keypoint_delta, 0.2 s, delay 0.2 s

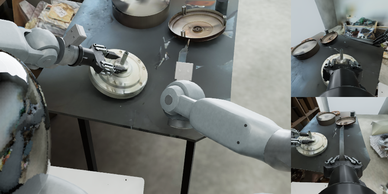R 86 950 803, 3 76 65, 99 7 -13, 21. L -80 939 939, 68 61 40, 36 19 -91, 46. Camera 1033, 0 76 65, 100 1 0

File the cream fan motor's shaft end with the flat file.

R495530517557513482513508481 L500500500484492541516509458
